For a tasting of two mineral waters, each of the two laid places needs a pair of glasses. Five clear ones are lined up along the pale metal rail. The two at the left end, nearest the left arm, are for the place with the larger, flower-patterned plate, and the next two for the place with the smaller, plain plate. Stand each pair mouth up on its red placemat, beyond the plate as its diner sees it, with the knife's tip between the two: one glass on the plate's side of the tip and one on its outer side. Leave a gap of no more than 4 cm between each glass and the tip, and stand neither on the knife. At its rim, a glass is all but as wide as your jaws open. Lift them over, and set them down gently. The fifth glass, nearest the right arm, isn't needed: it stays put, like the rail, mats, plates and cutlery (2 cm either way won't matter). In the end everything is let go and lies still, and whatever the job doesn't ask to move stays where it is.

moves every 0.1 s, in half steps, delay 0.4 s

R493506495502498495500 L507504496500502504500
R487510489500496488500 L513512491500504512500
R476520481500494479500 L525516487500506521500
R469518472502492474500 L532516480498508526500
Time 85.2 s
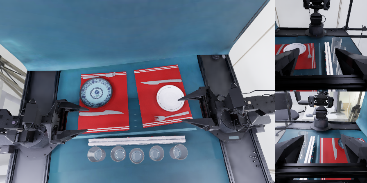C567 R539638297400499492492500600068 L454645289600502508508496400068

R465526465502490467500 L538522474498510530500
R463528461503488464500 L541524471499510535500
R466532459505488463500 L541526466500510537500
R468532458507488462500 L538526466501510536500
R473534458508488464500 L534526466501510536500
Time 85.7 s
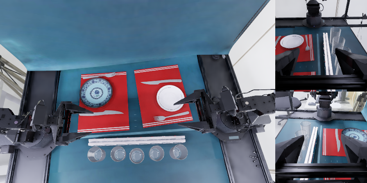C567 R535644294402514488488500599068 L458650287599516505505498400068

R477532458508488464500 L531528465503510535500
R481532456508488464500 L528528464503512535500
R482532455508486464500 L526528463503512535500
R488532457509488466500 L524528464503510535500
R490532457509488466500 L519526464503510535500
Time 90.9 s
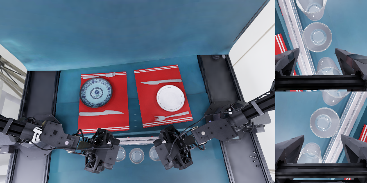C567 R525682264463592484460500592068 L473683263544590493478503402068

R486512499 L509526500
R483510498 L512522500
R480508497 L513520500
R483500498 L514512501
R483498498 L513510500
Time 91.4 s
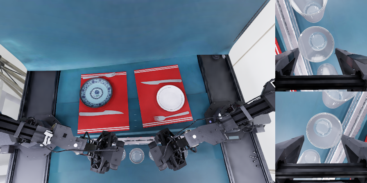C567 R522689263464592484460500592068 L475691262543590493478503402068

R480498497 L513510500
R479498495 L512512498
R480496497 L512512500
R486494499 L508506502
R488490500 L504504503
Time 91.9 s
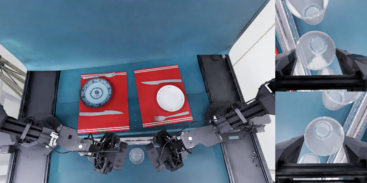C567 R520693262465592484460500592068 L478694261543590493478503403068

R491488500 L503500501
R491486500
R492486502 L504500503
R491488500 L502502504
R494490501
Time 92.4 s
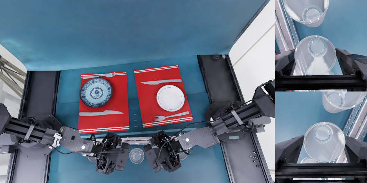C567 R518694262465592484460500592068 L479696261543590493478503403068

R494490501
R494490501
R494488501
R496490502
R495490503
R495490503
R495492503
R495492503
R495490503
R496490500
R496490500
R495490503
R495492503
R494488501
R496492500
R494488501
R494490501
R495492503
R495490503499500503460 L500500500501500502460
R495490503499500503460 L500500500501500502460
R496490500499500503460 L500500500500500500460
R496490502499500503460 L499500498500502500460
R496492502499500503460 L500500500500500500460
R496476500 L500492500
R496462500 L501484497
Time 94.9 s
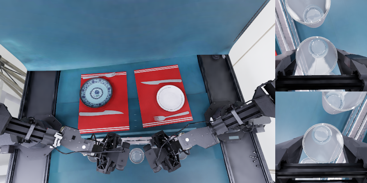C567 R518694262464592484460500592062 L479696261543590494479503402062

R496432500 L501472497
R493406499 L500466500
R491422500498502505490 L503466496
R494420501 L507456496499502494490
R495410503498502505490 L507452496
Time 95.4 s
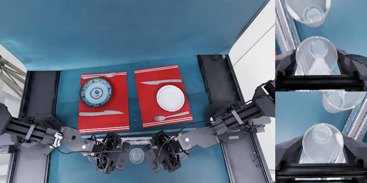C567 R518692262466593485460500591062 L479696262541591494479503402062

R494394501497502506490 L507446496
R490394528497502506490 L506432494
R486396558497504506490 L507418496
R481424581497510506490 L506416494497502495490
R482454587497514506490 L504422495
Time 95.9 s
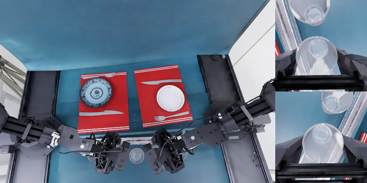C567 R518678262466593485459500591062 L479691262540591494479503402062

R484470584497514506490 L504428498
R487476585498518505490 L506432506499502494490
R489480584498520505490 L507434512499500494490
R491482584499522503490 L505436518
R491482584499524503490 L506448528500498496490
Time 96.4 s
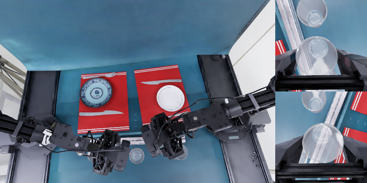C567 R515666275465593486464500593062 L479679262540591494479503402062

R491484584499526503490 L507458537500494496490
R489482584500528504490 L507466546499492494490
R487482585500530504490 L505472547499488494490
R486482583500532504490 L506474549501486493490
R487484576500530504490 L505478543502486495490
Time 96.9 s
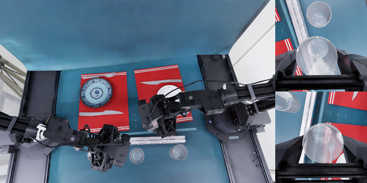C567 R513665294463593492480500598062 L480670266540592495481503402062

R487484576500530504490 L502480542500484496490
R484484579500530504490 L501480543500482496490
R487486576500530504490 L501482540500484496490
R489486579500530504490 L501482540502486495490
R488484582500530504490 L500482541500484496490
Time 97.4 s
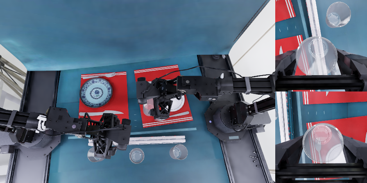C567 R511664311462592501501500600062 L480669276541591499491503400062

R489484579502528504490 L500482538499484494490
R490484581502528504490 L500488541502486495490
R488484582502528504490 L499490544502486495490
R487484585502528504490 L496494548500486496490
R489484588500526504490 L494508544501488497490
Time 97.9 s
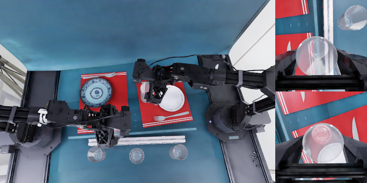C567 R509663328462592509523500597062 L480668285540591504504503400062

R490482590502524504490 L495518537501492497490
R493480591502524504490 L495526532
R491486587502520504490 L497534524
R491492587500516504490 L498542517
R491494587502514504490 L499546510
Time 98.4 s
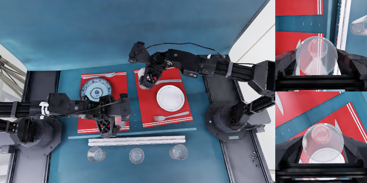C567 R507664345465592516542500591062 L480669295541591509515503401062

R494514572502510504490 L500544504
R493534554502504504490 L498540501
R494540544503502505490 L499534498
R497522527503502505490 L501524497
R500526513 L501518497
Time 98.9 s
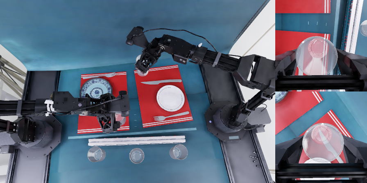C567 R506666364468593521554500584062 L479677300541591510517503401062

R502526504 L501516497
R501528502 L499518498
R501522502 L499514498
R504516503 L498512496
R503508501 L499508498
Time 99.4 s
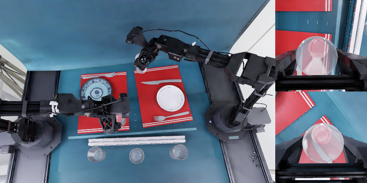C567 R504675371467592522555500583062 L479683300541590510517503402062

R504504503 L499508498
R501502502 L501506497
R501506502 L498510496
R503506501 L499508498
R504500503 L499506498
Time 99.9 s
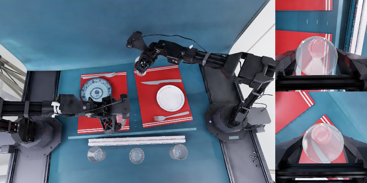C567 R504681371467592522555500583062 L479686300541590510517503401062

R503496501 L497504499
R503492501 L497504499
R501488502
R503490501
R503490501
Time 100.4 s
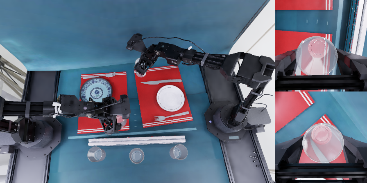C567 R504684371467592522555500584062 L479687300541590510517503401062

R503490501
R503488501
R504488503
R504486503
R501488502
R501486502
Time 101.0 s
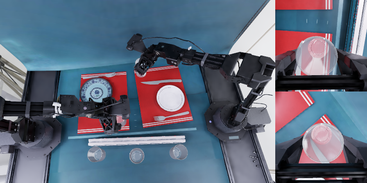C567 R504685371467592522555500584062 L479687300541590510516503401062

R503488501
R501486502
R504488503
R504488503
R501486502
R503488501
R501486502
R504486503
R504488503
R503488501
R504486503
R504488503
R501488502
R504488503
R503504505 L499514503500498500490
R503516510 L498524505
R506514511 L497526506
R506512511 L497526506500498500490
R505510509 L498524505
R503508505 L497524504
R506508506 L497522504
R505506504 L497522504
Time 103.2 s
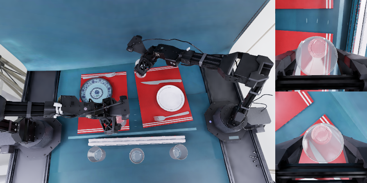C567 R504689372467592522555500584062 L479690301542590510516503401062

R502502504 L499518503
R502500504 L499518503
R504502503 L497520504
R502500504 L499518503
R505502502 L496514502
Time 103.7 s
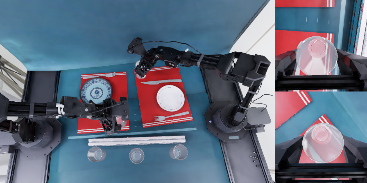C567 R505693372467592522555500584062 L479694301543590510517503401062

R507502501 L495512503
R507500501 L495512503
R507502501 L495514503
R507502501 L494514501
R507502501 L495514503
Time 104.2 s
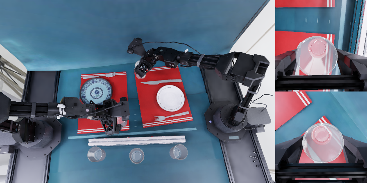C567 R504693372466591522555500584062 L479695301543590510517503401062

R507500501 L494514501
R507502501 L496512500
R506500499 L494514501
R507502501 L495514503
R507502501 L495512503
R507502501 L494514501
R507502501 L496512502
R507500501 L495514503
R507500501 L495514503
R507500501 L495512503
R506500499 L495512503
R507500501 L496512502
R507500501 L496512500
R507500501 L495514503
R507502501 L496512500
R506502499 L495512503
R507502501 L496512502
R507502501 L495514503
R507500501 L494514501
R507502501499500498514 L494514501499500503514
R507502501499500498506 L496512500499500503506
R505500502500500500505 L494514501499500503505
R504496500 L495510503
R504492500 L496510502
R504490503 L495510503
R511480496 L489504501
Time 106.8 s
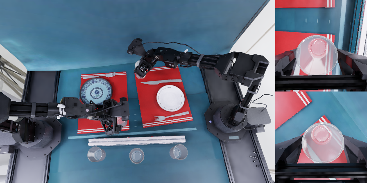C567 R504694372467592522555500584067 L479695301544589510516503401066

R521466488 L484498500
R526444486 L478488501
R528426485 L474480498
R521410484 L474480498
R517404481502498504500 L478480498
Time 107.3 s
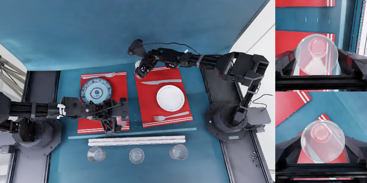C567 R505695372467592521554500584067 L479696301544589510516503401067

R509408479 L482482501
R500426459503490505500 L487478500
R492442436503482505500 L487472500
R490454414503478505500 L487466500
R495470437502484504500 L494474501
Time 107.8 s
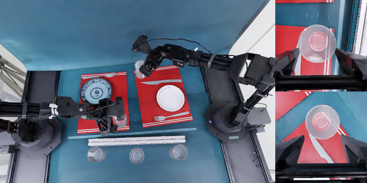C567 R511684368468593521554500584067 L475691300544589510516503401067

R498478437501484502500 L497468499
R501484431501484502500 L495462496500502500500
R500486416502480504500 L494452489
R496484434500484504500 L497466490
R497486436502484504500 L491476480500508500500
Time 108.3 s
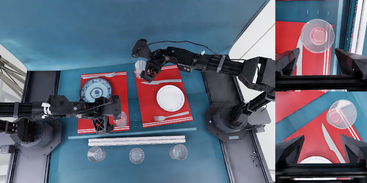C567 R510676356465592518545500589067 L472686300542590510516503401067

R498488430502482504500 L485480467500512500500
R497486415500480504500 L478482460500514500500
R498488433499484503500 L483492468498510501500
R499488436501484502500 L477502467499510503500
R499488432502482504500 L474506464499512503500
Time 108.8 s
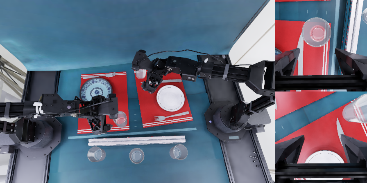C567 R509676342464592513534500594067 L470679298543590509514503401067

R500488416502478504500 L469506455500516504500
R498488437500484504500 L476508468500512504500
R499490436499484503500 L477508467499512503500
R499492432499484503500 L474510464499512503500
R499490414499480503500 L470508457499516503500
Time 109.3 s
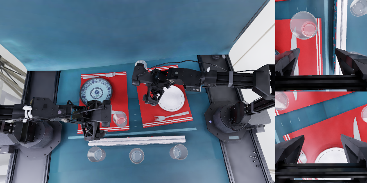C567 R508676327462592508521500598067 L465676291544589505506503400067

R499490435499486503500 L478508469500512504500
R500488438500486504500 L476510468500512504500
R499490432500484504500 L474510464499512503500
R498490417499480503500 L469510455500514504500
R501492436499486503500 L477510467500510504500
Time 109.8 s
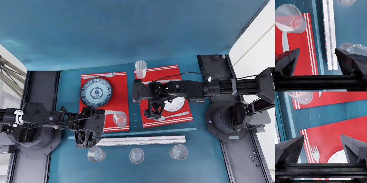C567 R507677312461592503507500600067 L461676284545589501496503400067

R500490438499486503500 L477510470500510504500
R498492433501486502500 L474510469500512504500
R495494416499482503500 L469512460500514504500
R495494437499486503500 L477512470500510504500
R493492438499486503500 L478512473500508504500
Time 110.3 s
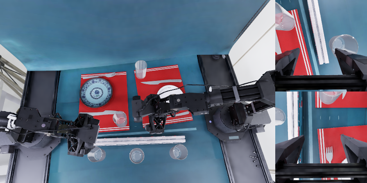C567 R507677298461592498495500600067 L456677277545589497487503401067

R490490432499484503500 L478512473500508504500
R493492420498482501500 L477510471502510504500
R494492435499484503500 L481512478500508504500
R495492446499488503500 L484512484500506504500
R493492454499490503500 L485510485500504504500
